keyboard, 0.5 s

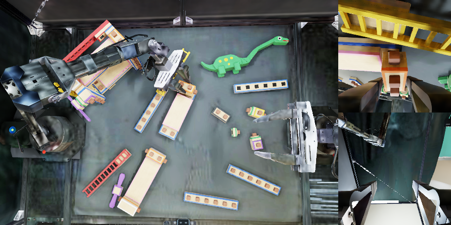R 167 501 -2, -98 -20 -1, 1 0 -100, 60. L 15 797 175, 50 76 -41, 43 20 88, 31. Camera 862, -6 99 10, 100 6 0

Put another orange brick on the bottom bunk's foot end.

L> a3 s5 x31
